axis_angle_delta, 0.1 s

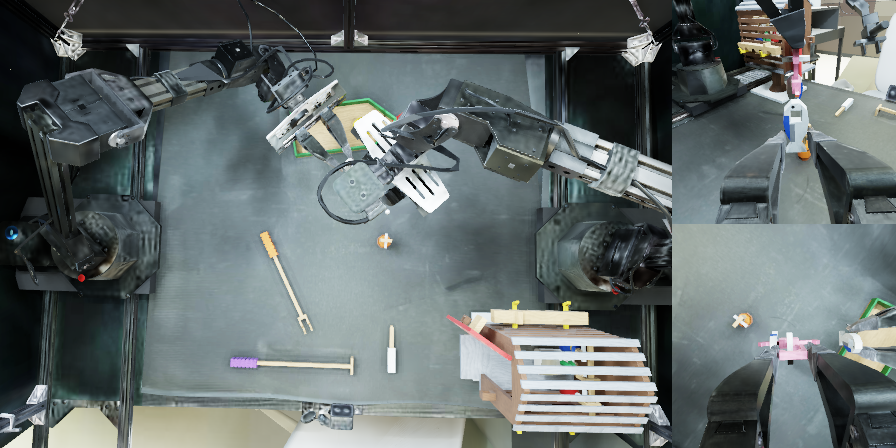R 91 -42 234, -28 32 -90, 76 65 -1, 20. L 149 4 166, -76 -65 0, -65 76 1, 16. Camera -6 -1 870, 7 2 -100, 2 -100 -2

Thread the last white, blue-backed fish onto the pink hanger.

right position: 0.0 0.0 0.0; gripper: 0.0
left position: -1.3 -0.7 0.0; rotation: 0.19 0.21 -0.96 0.5; gripper: 0.0
